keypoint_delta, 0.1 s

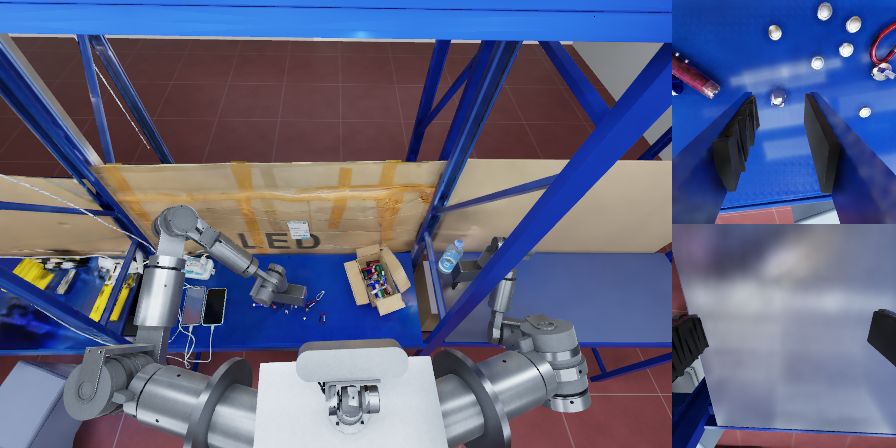R 535 1224 561, -1 100 -2, 100 1 7, 96. L -173 1247 482, 0 100 0, 99 0 -17, 27. Camera 1299, 1 82 57, 100 -1 0

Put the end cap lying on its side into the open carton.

L497500500504500499495500500
